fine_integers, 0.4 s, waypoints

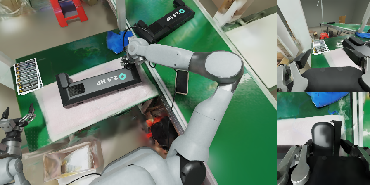R 593 -266 42, 30 -2 -95, -11 -99 -2, 72. L 546 340 129, 94 -23 -24, -24 -97 -1, 100. Camera 137 -56 880, 29 -20 -94, -43 -90 7
59282,-26588,4168,-30982,1777,-4767,7247,54601,33960,12900,23472,-2928,18440,10040

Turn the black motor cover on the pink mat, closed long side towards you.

58937,-26860,2213,-31087,1764,-4590,3146,54601,33960,12900,23472,-2928,18440,10040
